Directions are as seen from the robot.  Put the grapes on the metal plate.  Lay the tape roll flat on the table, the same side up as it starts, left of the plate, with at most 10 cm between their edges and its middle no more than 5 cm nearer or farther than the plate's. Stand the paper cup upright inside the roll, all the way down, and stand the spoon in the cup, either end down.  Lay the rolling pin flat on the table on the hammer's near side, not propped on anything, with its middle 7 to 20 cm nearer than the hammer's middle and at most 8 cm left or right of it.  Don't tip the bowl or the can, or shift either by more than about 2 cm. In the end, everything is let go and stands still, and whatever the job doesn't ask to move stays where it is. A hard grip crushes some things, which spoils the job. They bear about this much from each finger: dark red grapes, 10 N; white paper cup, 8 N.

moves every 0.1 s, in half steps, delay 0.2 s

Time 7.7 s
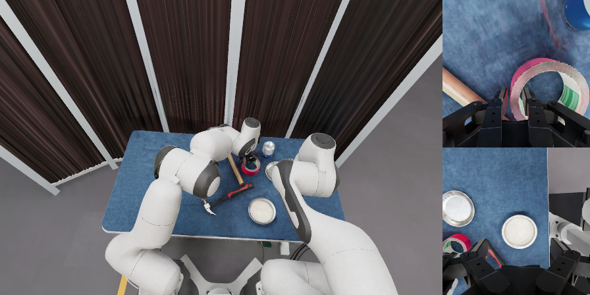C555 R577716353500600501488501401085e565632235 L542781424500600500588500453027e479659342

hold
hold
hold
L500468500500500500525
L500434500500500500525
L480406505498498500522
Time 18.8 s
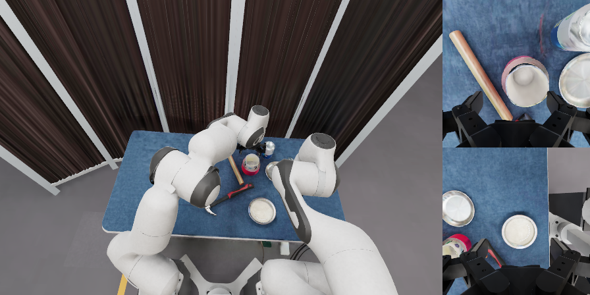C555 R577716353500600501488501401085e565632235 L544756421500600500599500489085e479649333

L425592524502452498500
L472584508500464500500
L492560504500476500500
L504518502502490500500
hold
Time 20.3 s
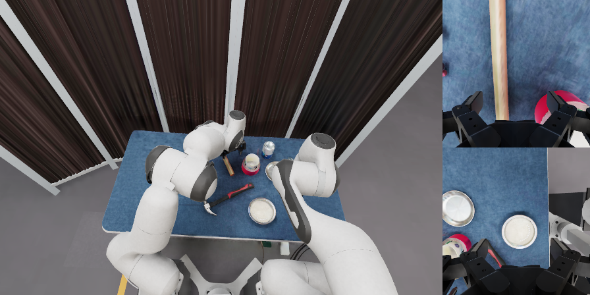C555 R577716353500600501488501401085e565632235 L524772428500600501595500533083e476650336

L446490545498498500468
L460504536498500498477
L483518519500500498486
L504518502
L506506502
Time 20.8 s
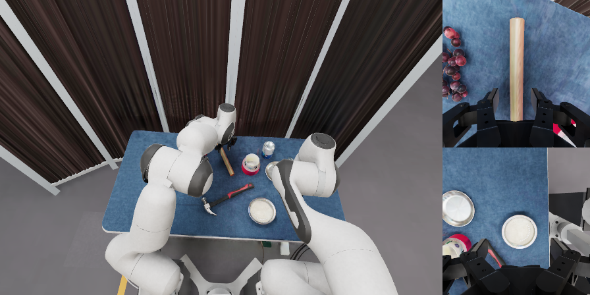C555 R577716353500600501488501401085e565632235 L513770436500600500594500533042e473651339

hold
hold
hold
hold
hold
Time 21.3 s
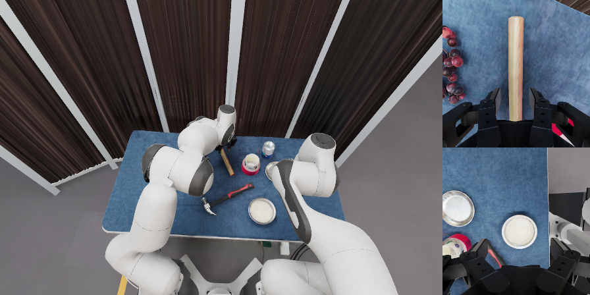C555 R577716353500600501488501401085e565632235 L514772436500600501594500534040e474652340

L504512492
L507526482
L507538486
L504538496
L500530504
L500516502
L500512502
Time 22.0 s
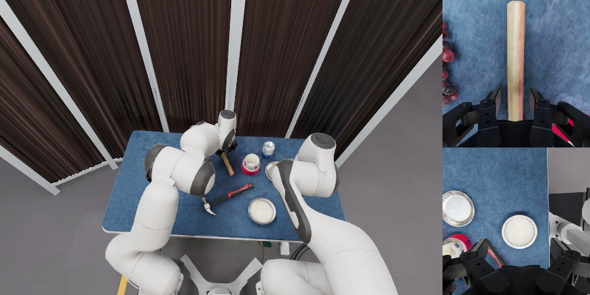C555 R577716353500600501488501401085e565632235 L515779433500600500594500534040e475654341

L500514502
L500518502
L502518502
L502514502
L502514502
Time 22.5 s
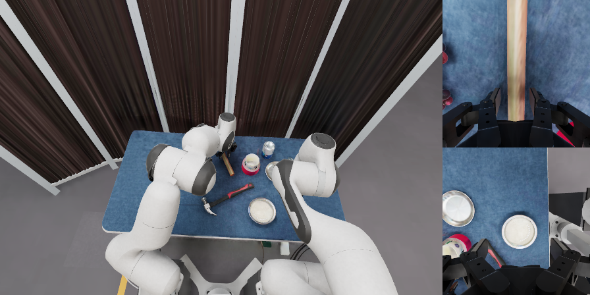C555 R577716353500600501488501401085e565632235 L515783433500600500594500534040e476656342

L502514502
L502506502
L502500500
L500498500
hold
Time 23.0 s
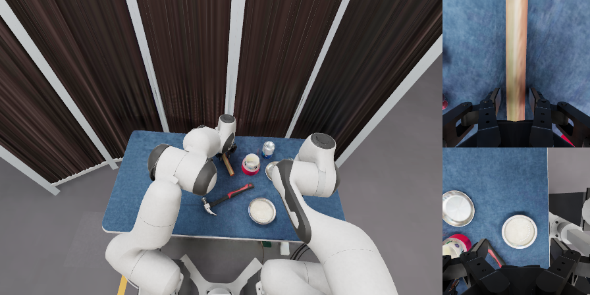C555 R577716353500600501488501401085e565632235 L515785434500600500594500534040e476657343

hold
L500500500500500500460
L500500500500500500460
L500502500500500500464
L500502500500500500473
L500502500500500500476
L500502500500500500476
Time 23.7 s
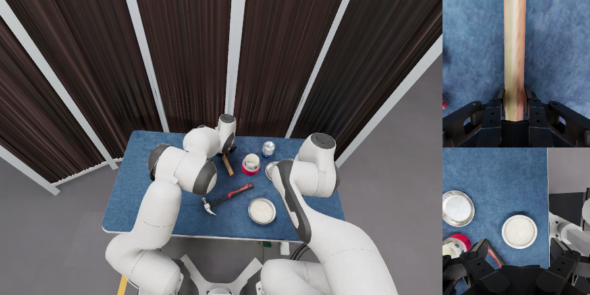C555 R577716353500600501488501401085e565632235 L515785434500600500594500534024e476657343

L500484500500500500476
L500466500
L489430481500522500490
L478410461498542500490
L466416428498550500490
L461434412500552500490
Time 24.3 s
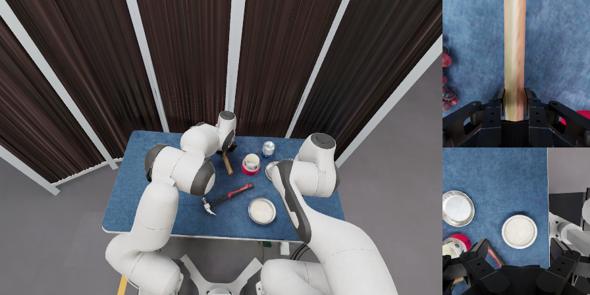C555 R577716353500600501488501401085e565632235 L514776432500600500597500523024e474652339

L462456396502554500490
L466460394502554500490
L470466389500552500490
L474470389500552500490
L482480385502554500490
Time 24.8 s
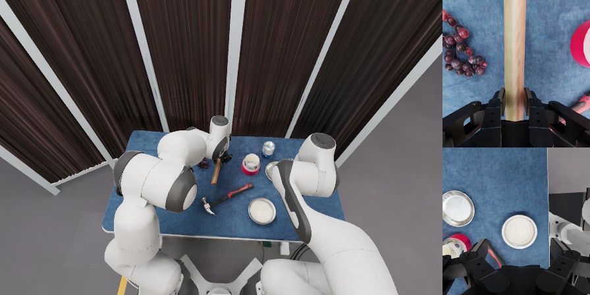C555 R577716353500600501488501401085e565632235 L506762408500600500596500473024e462633320

L486484385502554500490
L492492384502552500490
L496496384500552500490
L506506384500552500490
L510512385500552498490
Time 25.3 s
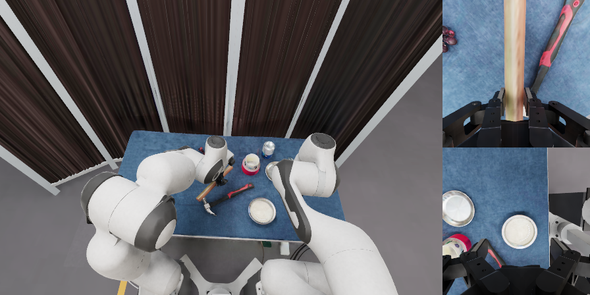C555 R577716353500600501488501401085e565632235 L502758377500600500571500430024e454625298

L518524389502552498490
L518532393502554498490
L525550403500554500490
L527564412500552500490
L523578447500546498490
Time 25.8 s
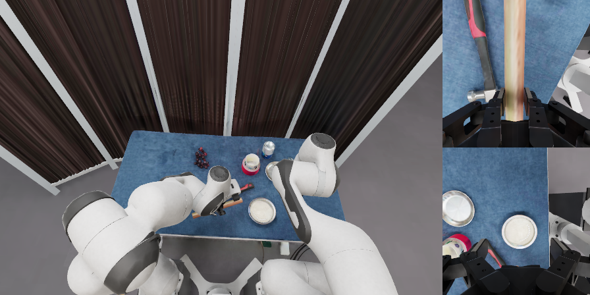C555 R577716353500600501488501401085e565632235 L506764348500600500528500404024e450623285

L516584471500540498490
L506566498500522500490
L504544504
L504518508
L502512504
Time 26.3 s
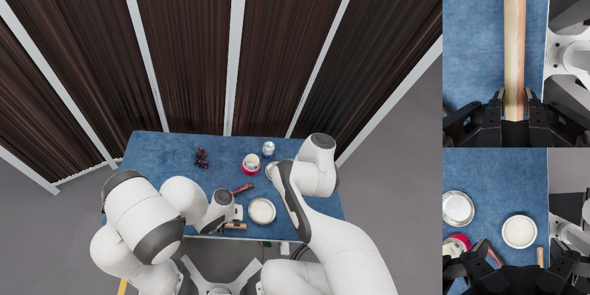C555 R577716353500600501488501401085e565632235 L509783336500600499495499400024e461626298

L502506502
hold
hold
hold
L502498502500500500514
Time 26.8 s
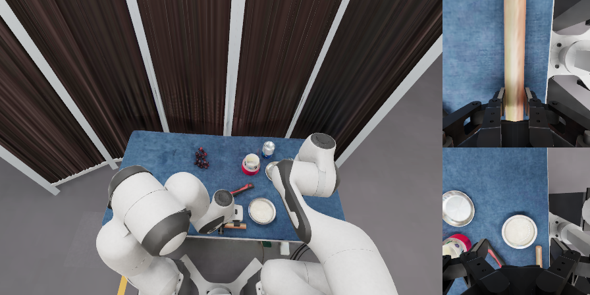C555 R577716353500600501488501401085e565632235 L509785337500600500495500400024e464627301

L500498500500500500510
L500500500500500500510
hold
hold
hold
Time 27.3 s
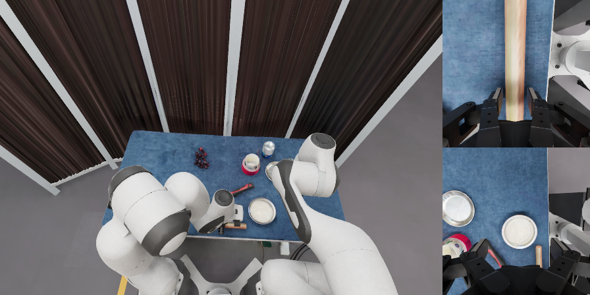C555 R577716353500600501488501401085e565631235 L509785337500600500495500400034e463627301

R483510513500490500500 L500466500
R467518526500482500500 L500432500
R435536552500468500500 L476404507
R419544566498458500500 L455406514
R410550575498456500500 L428418530
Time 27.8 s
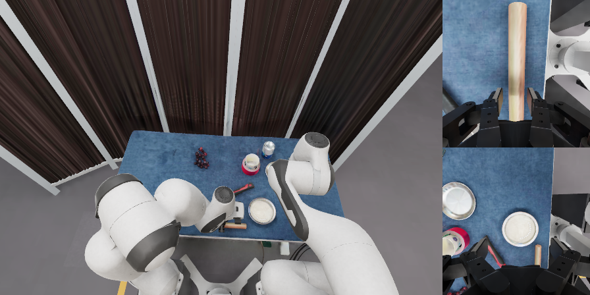C555 R573718356500600501498501400085e566630239 L509776338500600500495500400034e457625292

R414548575500456502500 L418422540
R416546573502454502500 L406428545
R414546571500454502500 L404432545
R414548573500454500500 L404438543
R416548575500454500500 L404438545
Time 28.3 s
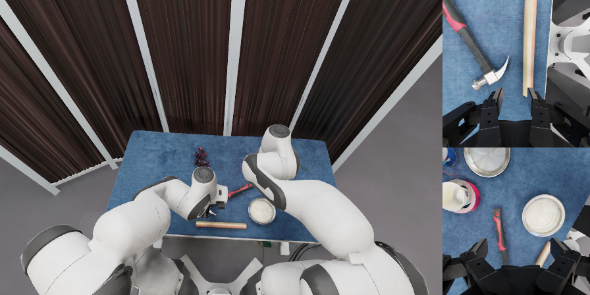C555 R550731374500600501540501408085e568623264 L490754347500600500495500400034e436625266

R416548573500454500500 L400442547
R414548571500454500500 L401444549
R414548575500454500500 L402454547
R414548573500454500500 L406458547
R414550573498456500500 L432478534
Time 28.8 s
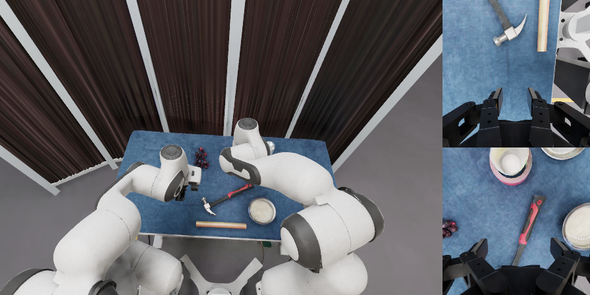C555 R527744392500600501575501434085e562626292 L464739359500600500495500400034e431629254

R416548573500456500500 L455494522
R416550575500454500500 L484506509
R414550573500454500500 L494502506
R414552573498454498500
R414552573498454498500
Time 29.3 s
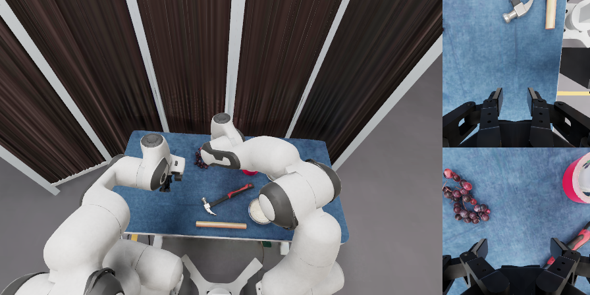C555 R505757410499600500596501472085e554639317 L451735365500600500495500400034e432629255

R418550571500456500500
R423550566500458500500
R446540547500470500500
R464530532498480500500
R487510515500490500500
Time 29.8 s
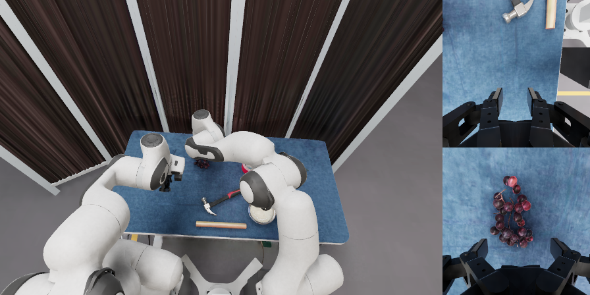C555 R484771427499600500599501512085e545659335 L451735366500600500495500400034e432629255

R496500504
hold
hold
hold
hold
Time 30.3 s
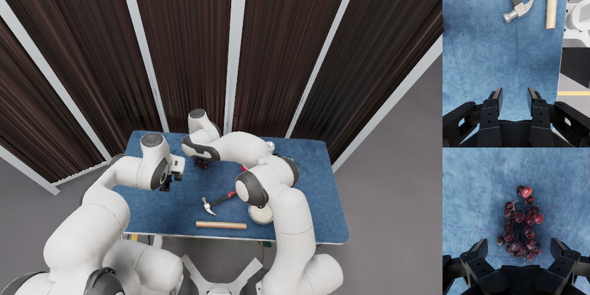C555 R481774430499600499598501519085e543666338 L451735366500600500495500400034e433629256

R500520500
R500536502500498500500
R498544504
R498526504
R500512504
R500512502
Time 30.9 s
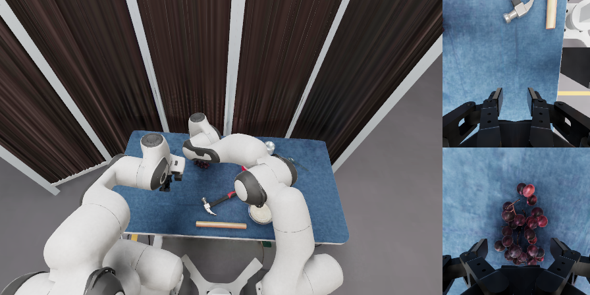C555 R481780429499600499598501519085e542668339 L451735366500600500495500400034e433629256

R500520502
R500522502
R500516504
R500514504
R498514502
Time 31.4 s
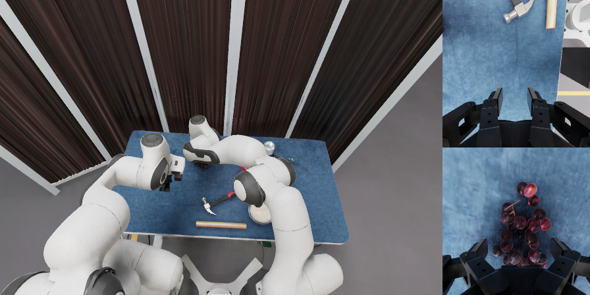C555 R481784429499600499598501520085e542670340 L451735366500600500495500400034e433629256

R498512502
R500506502
hold
hold
hold
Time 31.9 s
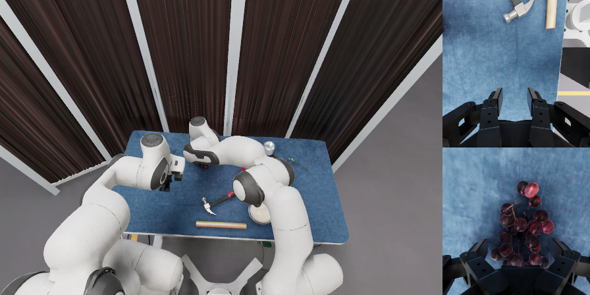C555 R481786429499600499598501520085e541672341 L451735366500600500495500400034e433629256

hold
R500500504500500500463
R498502506500500500463
R498502504500500500466
R500502502500500500476
R500498500500500500485
R500498500500500500495
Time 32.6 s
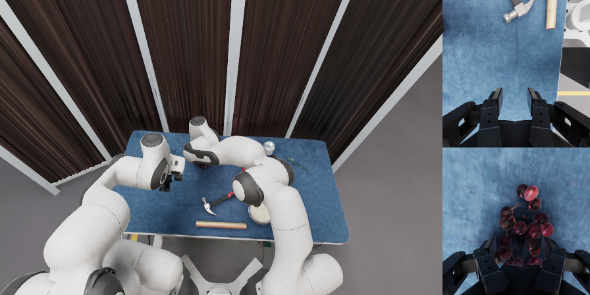C555 R481787430499600500598501519057e541673341 L451735366500600500495500400034e433629256

hold
hold
R502482500
R502464500
R521438473
R541426444
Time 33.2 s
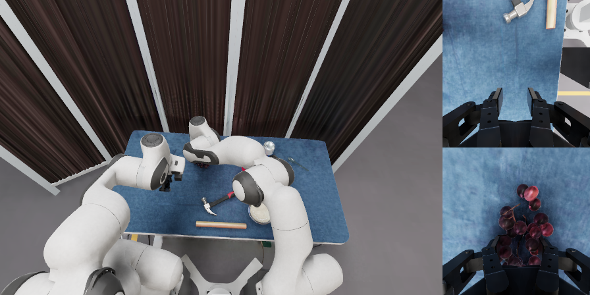C555 R481785431499600500598500519048e542671340 L451735366500600500495500400034e433629256

R533454452
R511486481
R492514502
R496510502
R500494502
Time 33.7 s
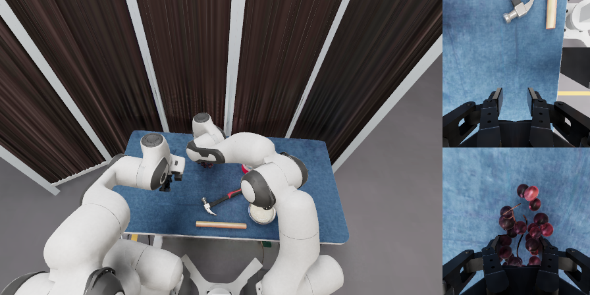C555 R486774423500600500598500519048e546658334 L451735366500600500495500400034e433629256

R500496502
hold
hold
hold
hold
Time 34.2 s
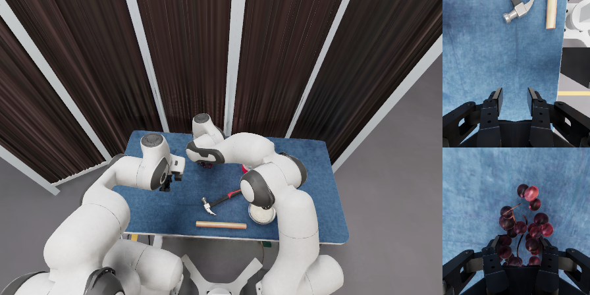C555 R486774424500600500598501519048e546659335 L451735366500600500495500400034e433629256

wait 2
R515494483
R528486464
R557472437
R574462422
R592462419
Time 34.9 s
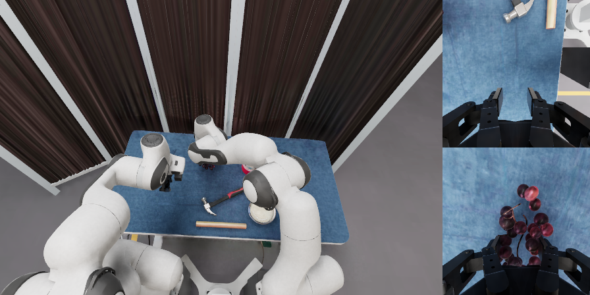C555 R490773419500600499598500519048e548654332 L451735366500600500495500400034e433629256

R596462425500498500500
R599466437
R601464442
R608468452
R612470458
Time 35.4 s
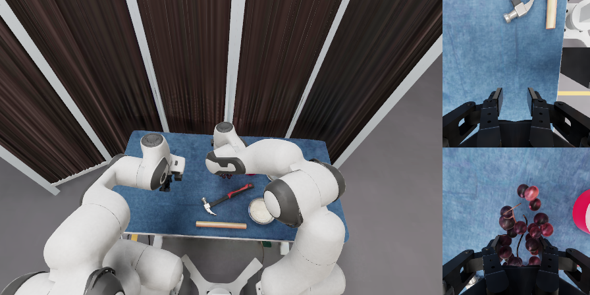C555 R514763402501600499598500521048e559636314 L451735366500600500495500400034e433629256

R613474472
R615476482
R618484494
R618490502
R617500514
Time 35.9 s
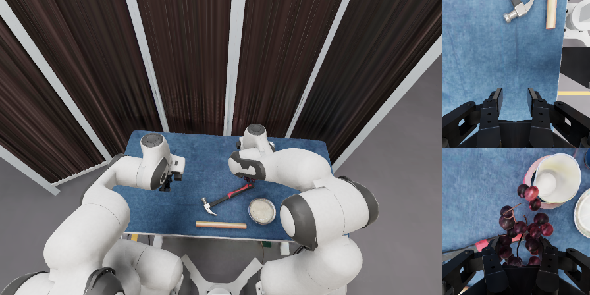C555 R544756394500600500598500520048e566628300 L451735366500600500495500400034e433629256

R615506522
R610524534
R605538544
R589564547
R577580546
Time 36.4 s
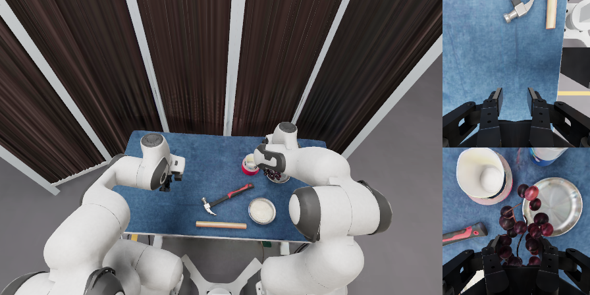C555 R574758399500600499598500520048e572629302 L451735366500600500495500400034e433629256

R544588532
R523586521500498500500
R504562508
R502542504
R504520502
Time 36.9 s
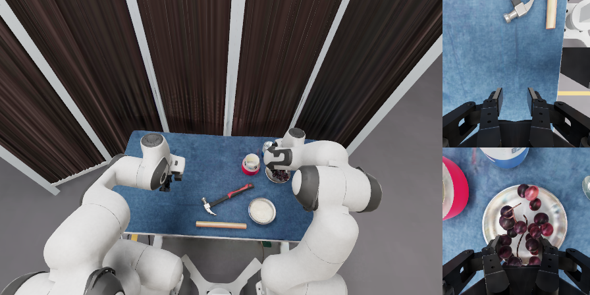C555 R587779407499600499598501521048e580639319 L451735366500600500495500400034e433629256

R502510500
R502504500
hold
hold
hold
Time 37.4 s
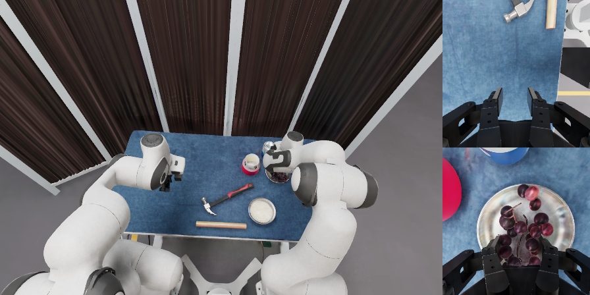C555 R588783407500600499598501522048e581642323 L451735366500600500495500400034e433629256

hold
hold
R500500500502500500524
R500500500502500500524
R500500500500500500521
R500498500500500500512
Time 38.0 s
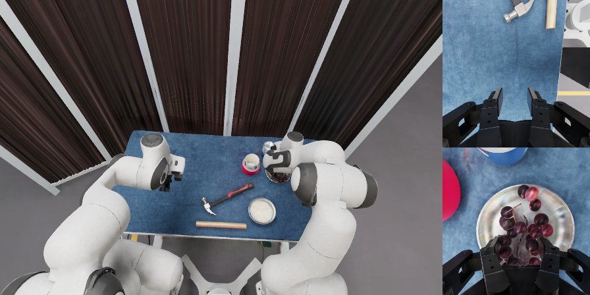C555 R588784407500600500598500521055e580642323 L451735366500600500495500400034e433629256

hold
hold
hold
hold
hold
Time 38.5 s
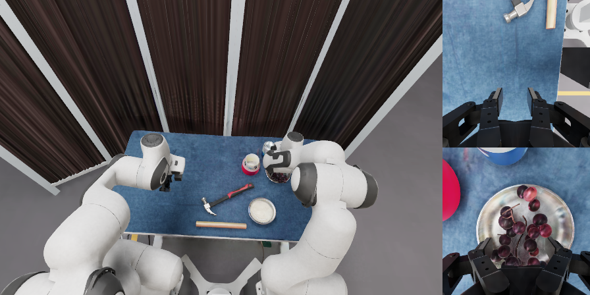C555 R588784407500600500598500521072e580641322 L451735366500600500495500400034e433629256

R500466500
R500432500
R522416505502484502500
R547428509506468504500
R587470519508460508500
R602492527510456507500
R604512534510456507500
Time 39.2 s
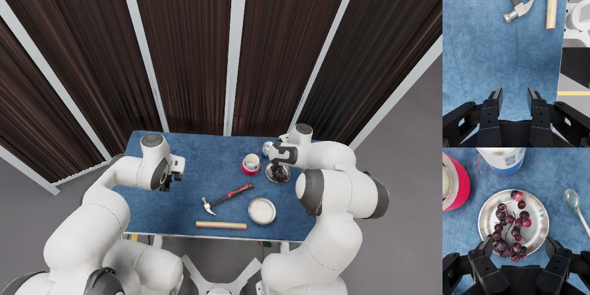C555 R595768409499600504593500536072e582636314 L451735366500600500495500400034e433629256

R600522535510458507500
R588532531509460510500
R584534530507462510500
R553530521504472508500
R527524517502482506500
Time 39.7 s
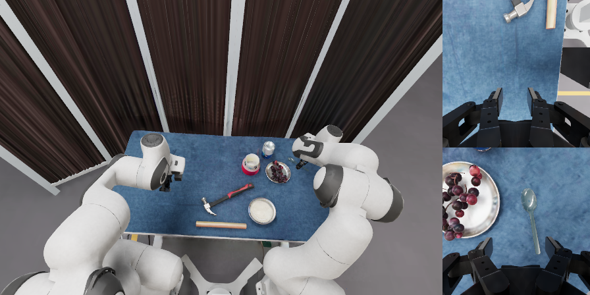C555 R622772416491599510572500569072e596643318 L451735366500600500495500400034e433629256

R500512508502492504500
R498502504
hold
hold
hold
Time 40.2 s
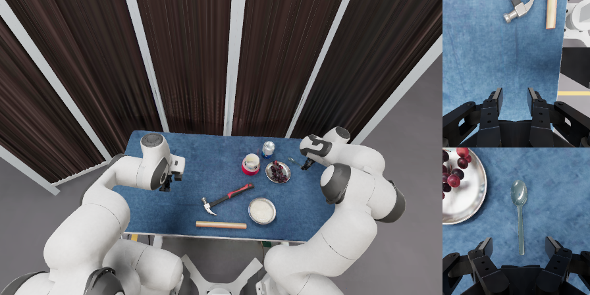C555 R627776418487599511564500577072e602648320 L451735366500600500495500400034e433629256

hold
hold
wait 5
R504512504500496500460
R508524506500492500460
R508532506500494500463
